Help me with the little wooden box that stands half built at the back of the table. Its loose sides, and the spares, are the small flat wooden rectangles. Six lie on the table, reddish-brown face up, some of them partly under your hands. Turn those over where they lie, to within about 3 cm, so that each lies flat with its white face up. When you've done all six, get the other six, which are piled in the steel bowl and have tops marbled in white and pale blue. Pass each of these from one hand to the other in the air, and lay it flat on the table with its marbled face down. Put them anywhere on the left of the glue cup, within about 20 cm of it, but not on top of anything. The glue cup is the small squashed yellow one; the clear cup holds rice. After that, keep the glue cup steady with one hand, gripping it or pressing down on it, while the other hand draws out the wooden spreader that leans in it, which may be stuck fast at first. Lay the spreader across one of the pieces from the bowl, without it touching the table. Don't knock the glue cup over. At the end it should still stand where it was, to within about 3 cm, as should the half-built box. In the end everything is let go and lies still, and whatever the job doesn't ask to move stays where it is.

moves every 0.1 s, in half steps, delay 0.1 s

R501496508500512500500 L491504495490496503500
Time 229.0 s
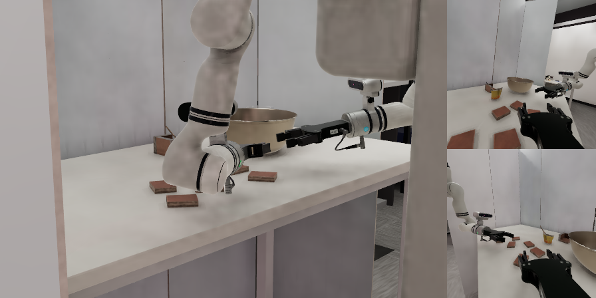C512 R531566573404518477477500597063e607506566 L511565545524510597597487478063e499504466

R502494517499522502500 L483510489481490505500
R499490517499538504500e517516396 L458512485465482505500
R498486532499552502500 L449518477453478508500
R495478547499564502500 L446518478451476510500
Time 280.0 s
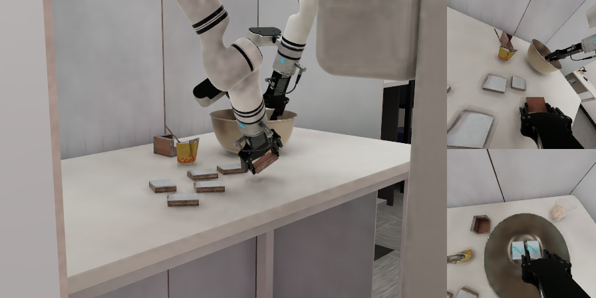C512 R524566632473591531576500565046e594466606 L521575562518565573568437539055e477478489

L498492506488434422500
L498494509488436422500
L499496507488436422500
L502498507490438420500
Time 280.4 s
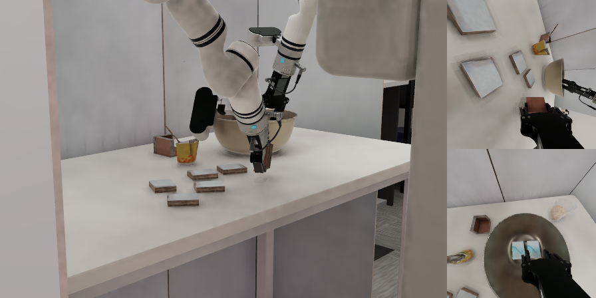C512 R524566632473591531576500565046e594466606 L521573564519561577507421561055e476485476

L504500508489438417500
L507504508488440416500e551550433
L508504509489442414500e570554435
L508508509488446416500
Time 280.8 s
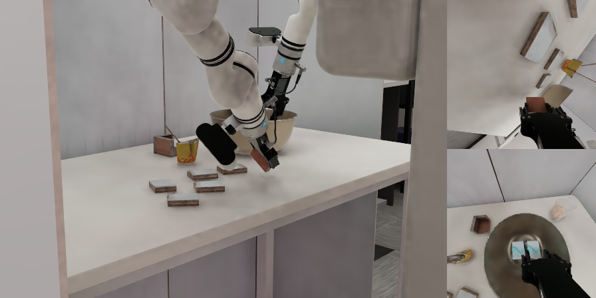C512 R524566632473591531576500565046e594466606 L522573566520555581434446553055e485495461

L507512508488446416500
L506508505491456431500e582536474
L507506501494468447500
L502504501497484475500
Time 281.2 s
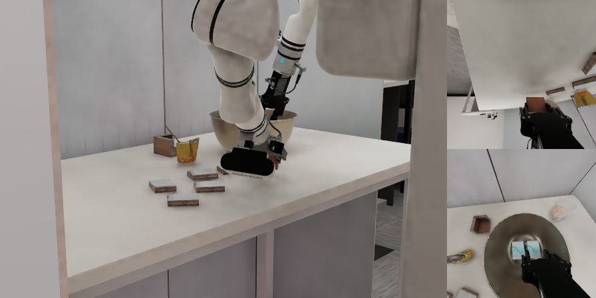C512 R524566632473591531576500565046e594466606 L523574568520551584404494527055e502504453

L503502500498496493500
hold
hold
hold
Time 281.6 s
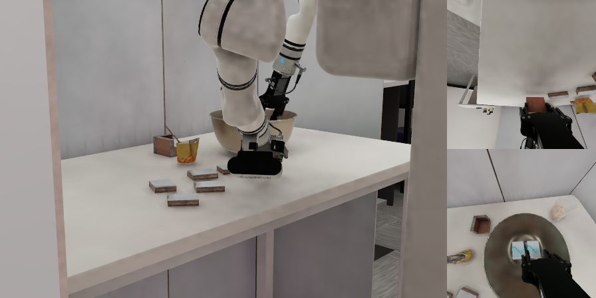C512 R524566632473591531576500565046e594466606 L523575568520550584403501523055e504505453

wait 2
L498506499500500500509
L498512499
L499518494
L502520491
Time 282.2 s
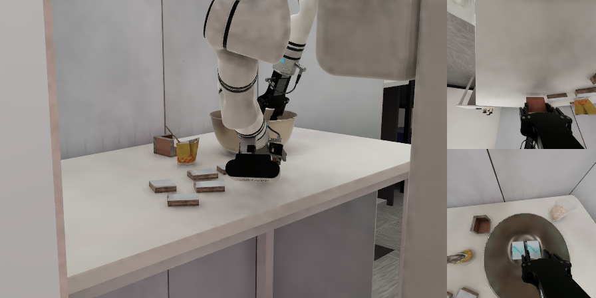C512 R524566632473591531576500565046e594466606 L522576567520550584403501523055e506505453

L499518482
L498510473496498499500
L495516468492498501500e477490481
L492518465492500504500
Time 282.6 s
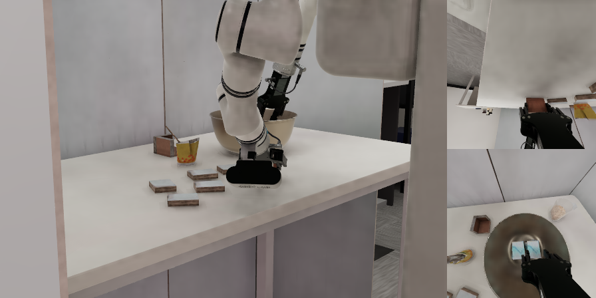C512 R524566632473591531576500565046e594466606 L522579564520551584402502522055e508506451

L491518473493500502500
L494514482493500502500
L496510489496500502514
L497502495499502502507
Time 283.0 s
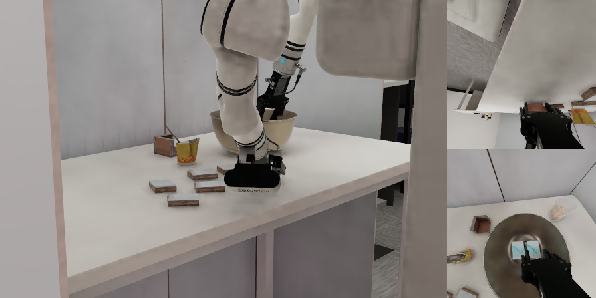C512 R524566632473591531576500565046e594466606 L521582559519555581402501522056e504504449

L500502497500500500505
hold
L500490500
L500480500502502501500
